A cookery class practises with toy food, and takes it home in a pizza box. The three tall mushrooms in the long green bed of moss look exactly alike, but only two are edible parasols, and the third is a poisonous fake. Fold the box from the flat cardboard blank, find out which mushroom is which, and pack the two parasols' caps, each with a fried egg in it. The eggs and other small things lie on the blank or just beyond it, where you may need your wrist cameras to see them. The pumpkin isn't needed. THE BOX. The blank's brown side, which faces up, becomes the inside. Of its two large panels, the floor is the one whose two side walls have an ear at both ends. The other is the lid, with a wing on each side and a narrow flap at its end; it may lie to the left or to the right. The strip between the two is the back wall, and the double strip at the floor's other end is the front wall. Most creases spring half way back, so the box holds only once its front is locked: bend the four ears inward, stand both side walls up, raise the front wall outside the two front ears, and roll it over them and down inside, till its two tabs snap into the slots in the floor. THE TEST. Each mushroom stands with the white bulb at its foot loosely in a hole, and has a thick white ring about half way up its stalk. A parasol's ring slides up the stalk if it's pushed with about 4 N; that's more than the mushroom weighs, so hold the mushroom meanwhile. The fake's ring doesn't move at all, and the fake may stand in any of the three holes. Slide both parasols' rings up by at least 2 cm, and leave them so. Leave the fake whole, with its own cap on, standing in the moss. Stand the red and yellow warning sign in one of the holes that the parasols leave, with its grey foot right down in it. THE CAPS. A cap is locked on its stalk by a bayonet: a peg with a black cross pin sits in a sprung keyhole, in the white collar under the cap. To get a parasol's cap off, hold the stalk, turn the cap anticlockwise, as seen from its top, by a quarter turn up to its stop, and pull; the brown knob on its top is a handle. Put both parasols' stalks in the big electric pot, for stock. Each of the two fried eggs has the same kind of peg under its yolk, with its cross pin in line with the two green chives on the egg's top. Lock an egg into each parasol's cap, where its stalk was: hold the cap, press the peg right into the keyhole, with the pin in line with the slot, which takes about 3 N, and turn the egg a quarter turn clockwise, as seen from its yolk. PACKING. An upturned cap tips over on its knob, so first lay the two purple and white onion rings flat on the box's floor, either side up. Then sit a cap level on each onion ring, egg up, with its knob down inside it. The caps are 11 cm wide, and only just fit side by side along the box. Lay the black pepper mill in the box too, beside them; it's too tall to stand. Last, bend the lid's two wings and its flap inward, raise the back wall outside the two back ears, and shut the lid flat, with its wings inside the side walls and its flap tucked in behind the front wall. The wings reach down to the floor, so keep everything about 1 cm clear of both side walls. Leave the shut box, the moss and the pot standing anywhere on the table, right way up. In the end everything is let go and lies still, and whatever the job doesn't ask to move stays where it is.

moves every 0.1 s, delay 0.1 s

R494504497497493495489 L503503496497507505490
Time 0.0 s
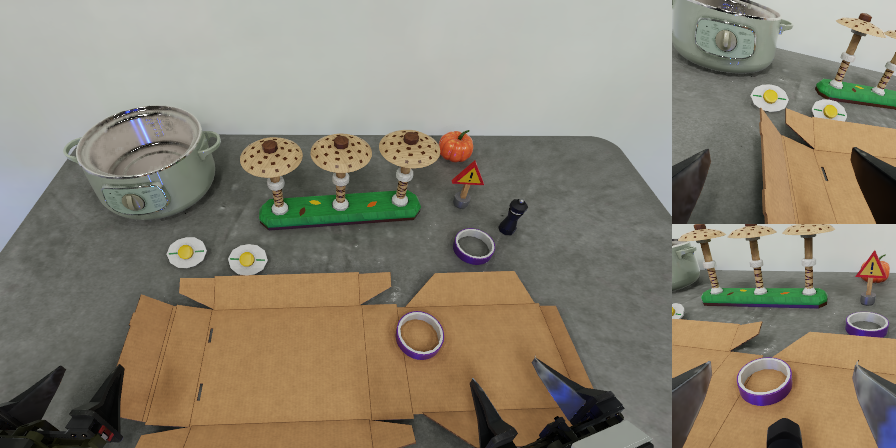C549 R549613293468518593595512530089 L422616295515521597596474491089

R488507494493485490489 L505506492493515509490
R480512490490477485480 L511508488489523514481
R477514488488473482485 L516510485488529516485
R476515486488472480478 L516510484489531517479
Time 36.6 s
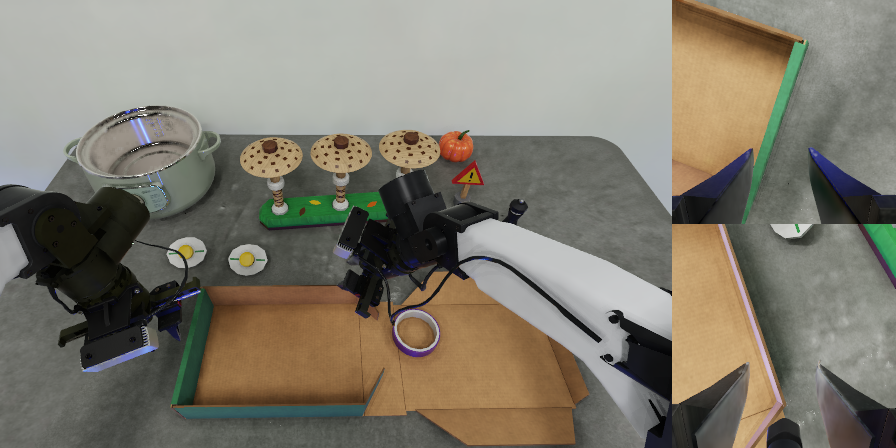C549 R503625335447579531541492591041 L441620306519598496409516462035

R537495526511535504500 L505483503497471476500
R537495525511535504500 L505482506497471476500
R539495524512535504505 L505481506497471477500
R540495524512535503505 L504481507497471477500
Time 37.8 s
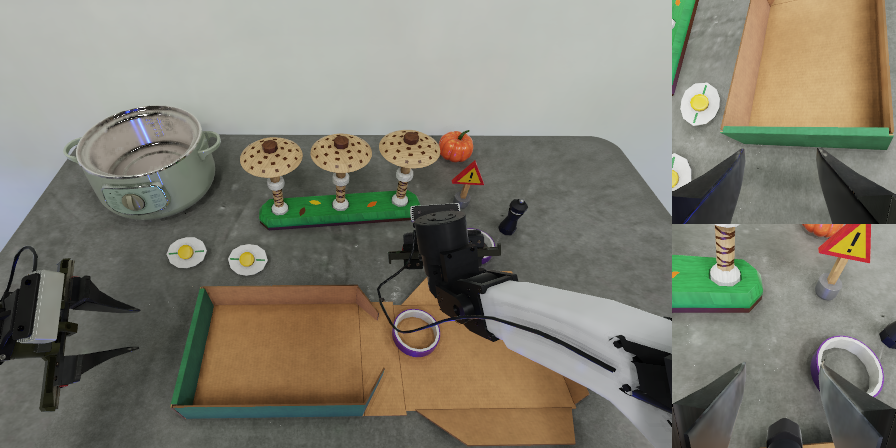C549 R547626358527553581596484479045 L433610306565565538524530408045

R544497515512536503505 L499475509499472477500
R543498513512536503505 L498474509500472477500
R543500510511535503500 L497474509500473477505
R543501509510535503500 L497474509500473478505
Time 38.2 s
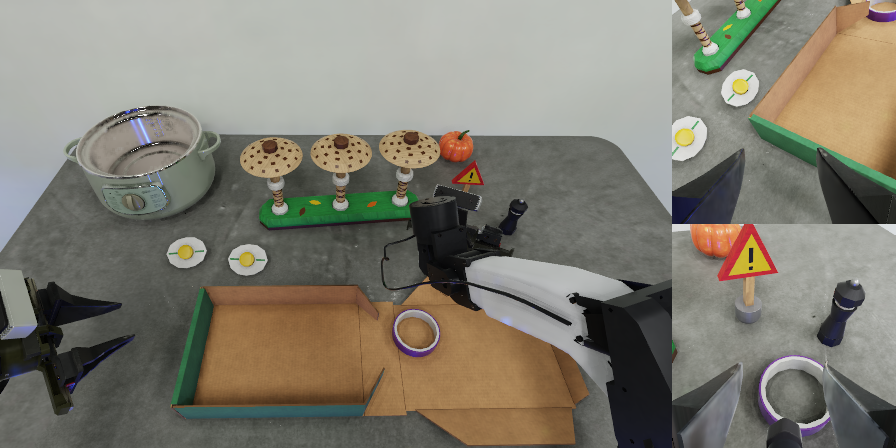C549 R562625365557544569580493440050 L431607307561553559563514423047

R536501506508529502500 L497476508500477482500
R528502502506523501500 L498477507501481485500
R516501499504513499500 L500481505503490491500
R508500497502507498500 L503483504505497495500
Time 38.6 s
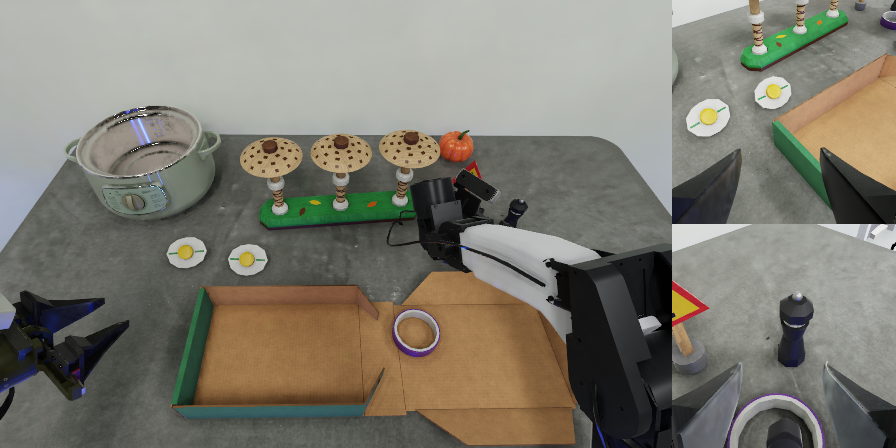C549 R572626368572542555560500420050 L429604309551547572582498443049

R503499497501503498500 L504485503505501498500
R503499498501503498500 L505485502506503499500
R503499498501502498500 L505485502506503499500
R503499498501502498500 L505485502506503499500
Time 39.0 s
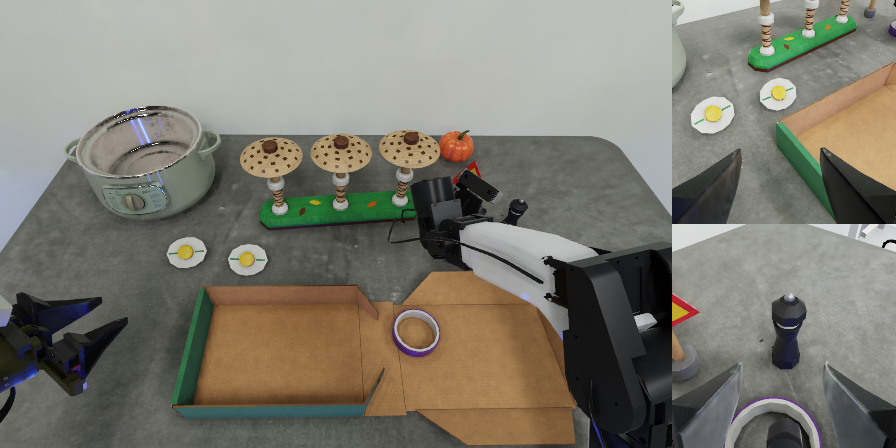C549 R572626367573542554559500420050 L428604309550546573583498444049

R502498498501502498500 L505485502506503499500
R502497499501502498500 L505485502506503499500
R502498499501502498500 L505485502506503499500
R503498498501502498500 L505485502506503499500
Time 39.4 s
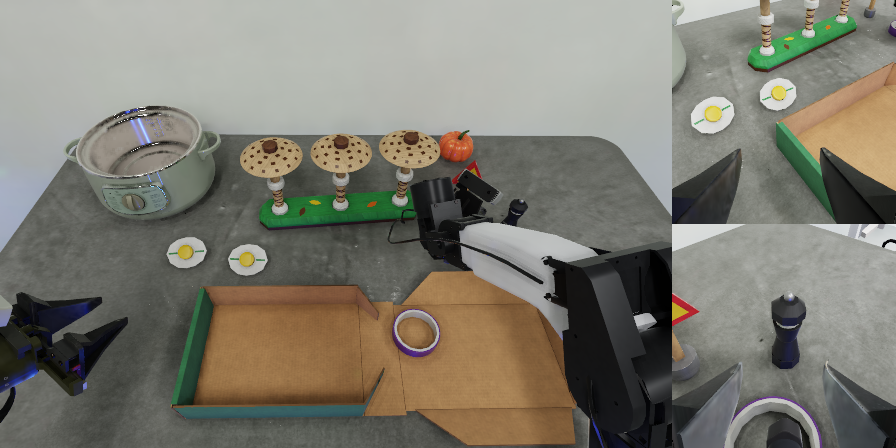C549 R572626367573542554559501420050 L428604309550546573583498444049

R502499498501502498500 L505485502506503499500
R502498498501502498500 L505485502506503499500
R502497499501502498500 L505487502505503499500
R502497499501502498500 L504491501503502499500
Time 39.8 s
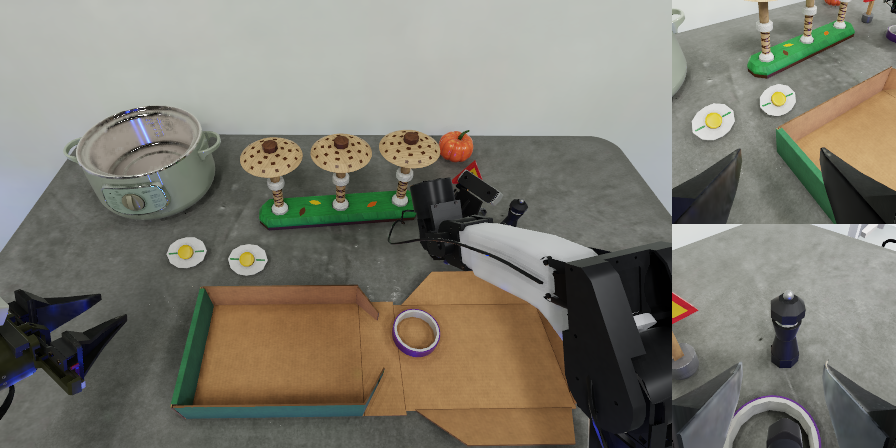C549 R572626367573542554559500420050 L429601309552543574582499443049

R502498498501502498500 L502496500
R502499498501502498500 L502497500
R502498498501502498500 L501497500
R502497499501502498500 L501497500
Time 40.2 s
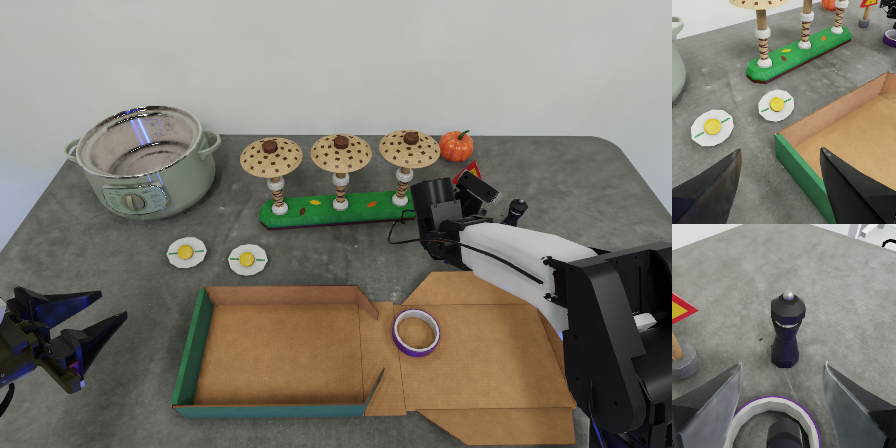C549 R572626367573542554559500420050 L429601309552543574582499443049

R502497499501502498500 L501497500
R503498498501502498500 L501497500
R503499498501502498500 L501497500
R502498498501502498500 L501497500
R502497499501502498500 L500498500
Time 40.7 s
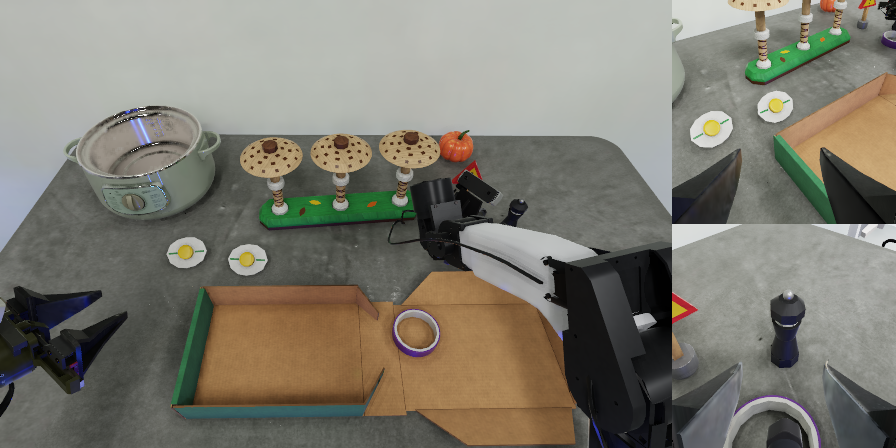C549 R572626367573542554559500420050 L430601309553543574582499442049

R502497499501502498500
R502498498501502498500
R503499498501502498500
R503498498501502498500
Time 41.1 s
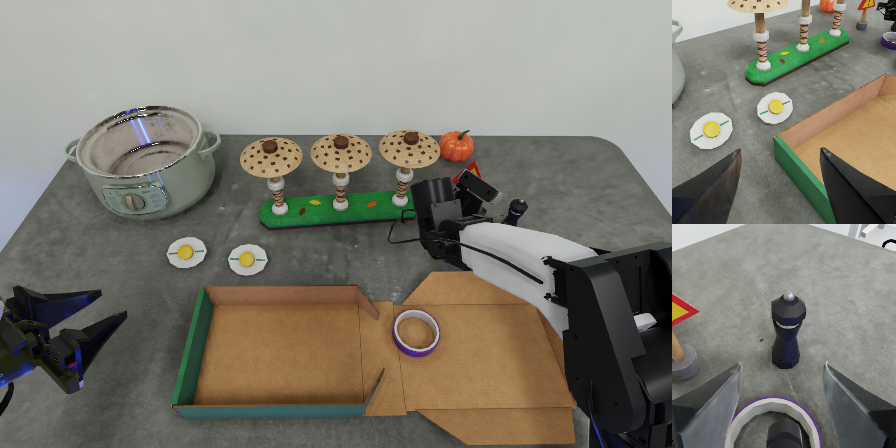C549 R572626367573542554559500420050 L430600309553542574582499442049

R502497499501502498500
R502497499501502498500
R503498498501502498500
R503499498501502498500
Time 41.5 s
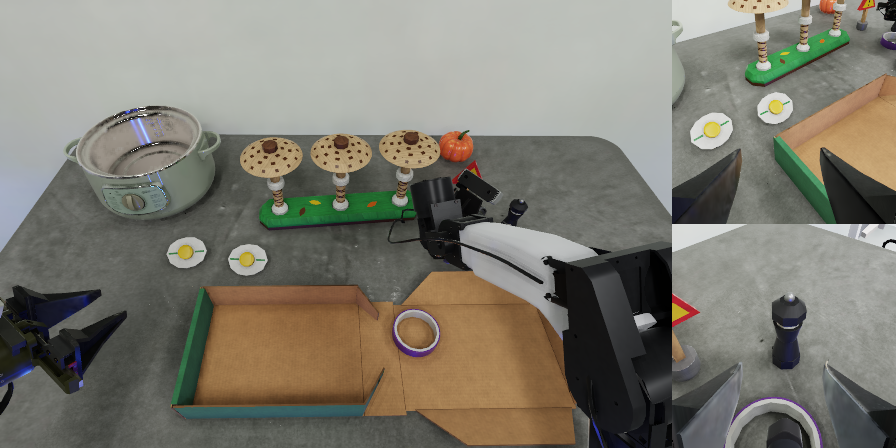C549 R572626367573542554559500420050 L430600309553542574582499442049

R502498498501502498500
R502497499501502498500
R502497499501502498500
R502498498501502498500
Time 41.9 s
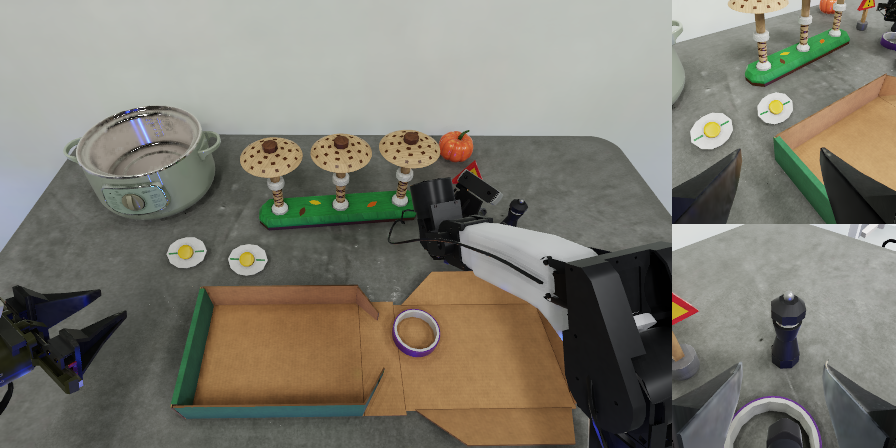C549 R572626367573542554559501420050 L430600309553542574582499442049

R503499498501502498500
R503498498501502498500
R502497499501502498500
R502497499501502498500
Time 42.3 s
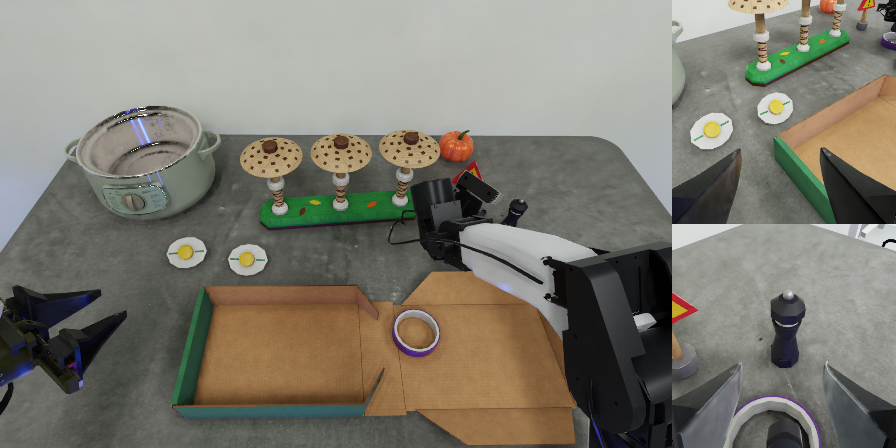C549 R572626367573542554559501420050 L430600309553542574582499442049

R502498498501502498500
R503499498500502498500
R503498498501502498500
R502498498501502498500
R514502506502503498500
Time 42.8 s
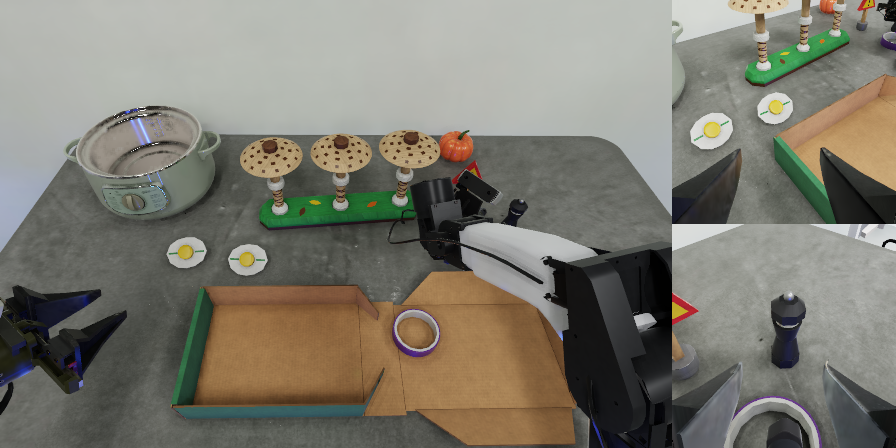C549 R572626367573542554559500420050 L430600309553542574582499442049

R526505515503503497500
R532508518502502497500
R530509517502502498500
R520506514502501498495
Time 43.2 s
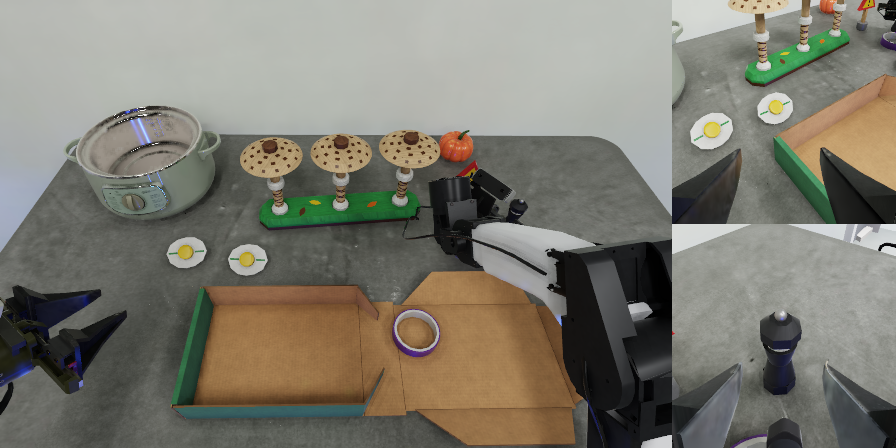C549 R581629372575540553558501418050 L430600309553542574582499442049

R514505511501501498495
R511505508500501499493
R511504507
R508503503500501499487
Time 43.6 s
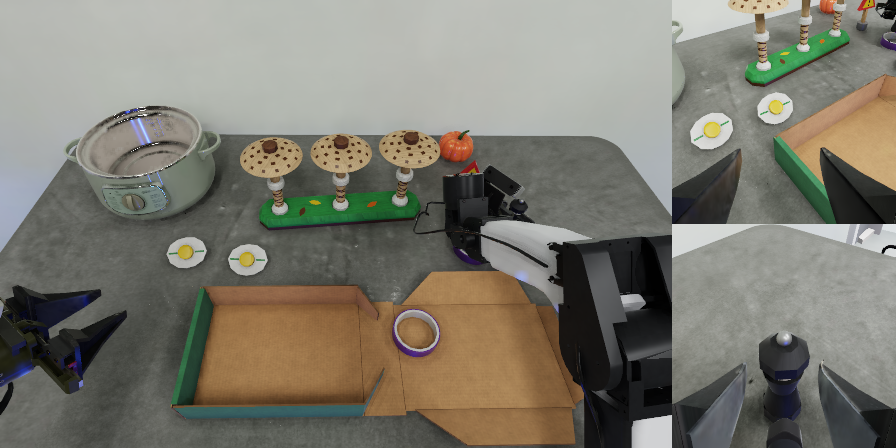C549 R587631377575539554558502418042 L430600309553542574582499442049

R504502500501501498487
R501501500501501498487
R501500500501501499487
R501500499500501499487
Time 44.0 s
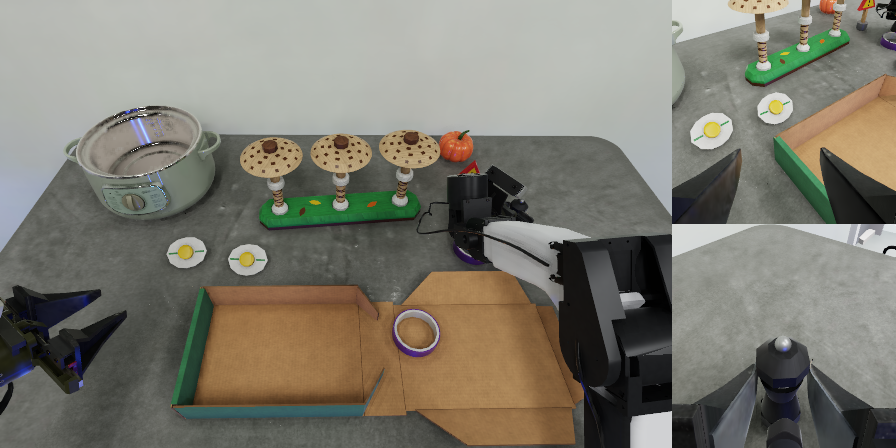C549 R588631377575539554558502419030 L430600309553542574582499442049

R501500499500501499494
R501500499500501499494
R501500499500501499494
R501500499500501499504
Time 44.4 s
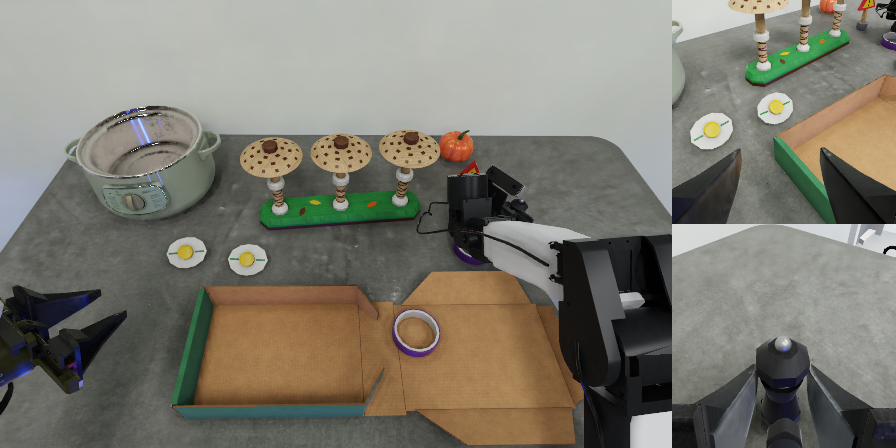C549 R588631377575539554558501419030 L430600309553542574582499442049

hold
hold
hold
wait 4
R499488499
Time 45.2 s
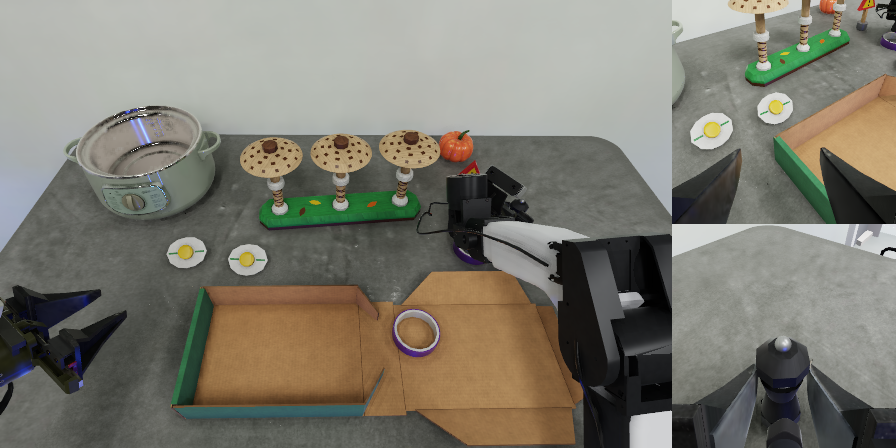C549 R588631377575538553557501418030 L430600309553542574582499442049

R497476499500500502500
R484472493500501507500
R471476488500502513500
R456484480497502518500
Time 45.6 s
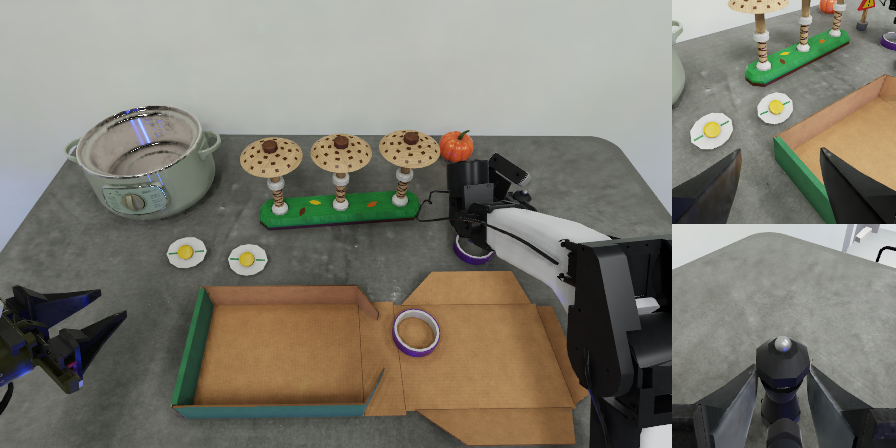C549 R583623376573543552556505417030 L430600309553542574582499442049

R451487475496502522500
R445484470496503525500
R441483468496504527500
R437485465495505529500
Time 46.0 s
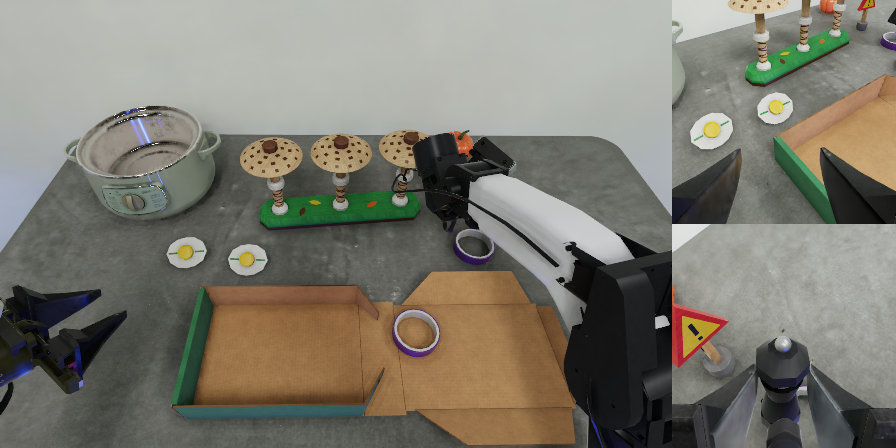C549 R562616367559564549552517416030 L430600309553542574582499442049

R437487463494505530500
R437492462493505530500
R436495463493505529500
R434501464494505529500
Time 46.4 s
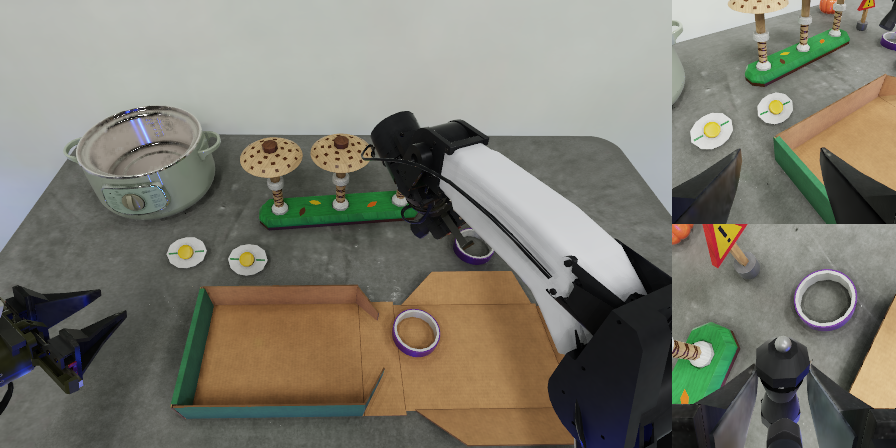C549 R537612356533584542539529413030 L430600309553542574582499442049

R433505464494506530500
R434510465494506530500
R435513467495505530500
R434516469496505529500
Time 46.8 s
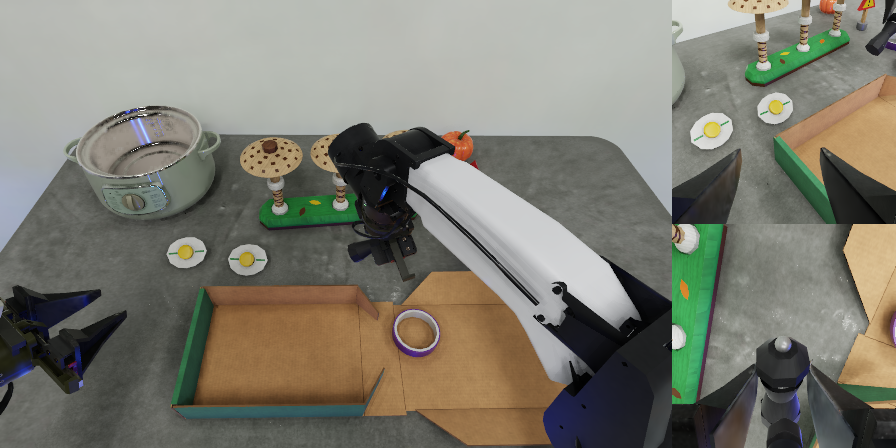C549 R515616344507593536525533409030 L430600309553542574582499442049

R433516471496505530500
R434516473496505529500
R437515474496505529500
R450510481497504523500
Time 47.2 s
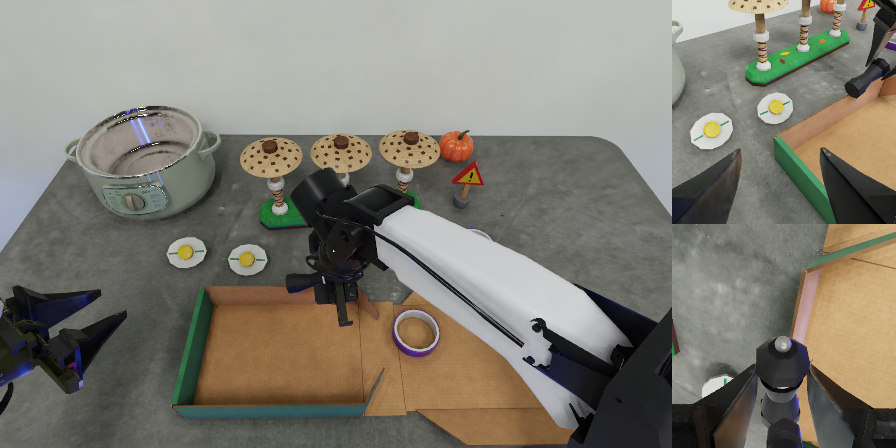C549 R491624332477592530509533406030 L430600309553542574582499442049

R462504486498503518500
R481498495499503510500
R492496498500502505500
R498495500
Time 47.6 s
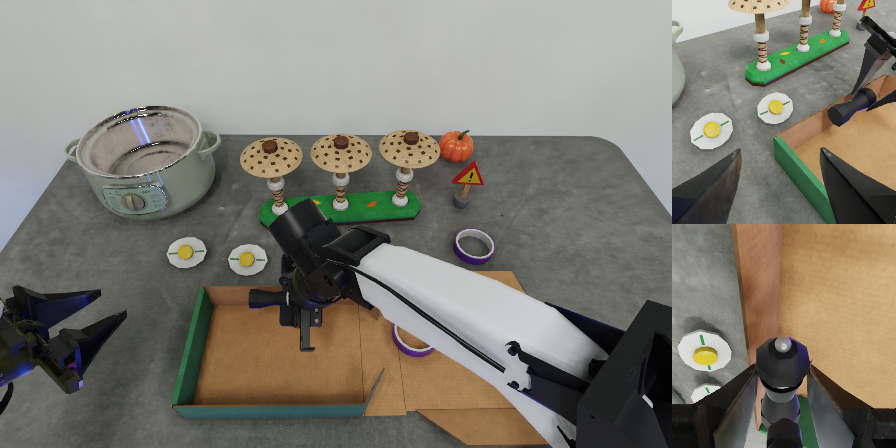C549 R479628328461587530500532405030 L430600309553542574582499442049

R499496499
R500495499
R500495499
R500497498
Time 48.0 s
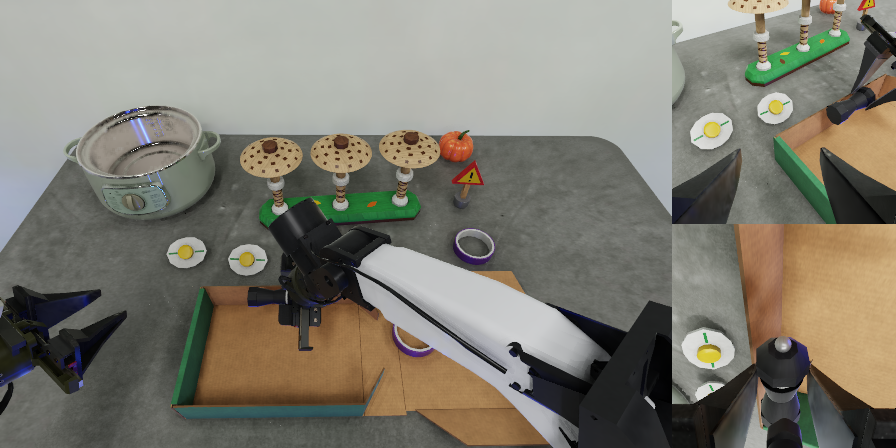C549 R479627328461587531499533406030 L430600309553542574582499442049

R500498498
R500498499
R499498499
R499498499
R500498499
R500499498
R500499499
R500498499
R500498499
R500498499
R500498499
R500514498
R500530497
R499534498499499501500
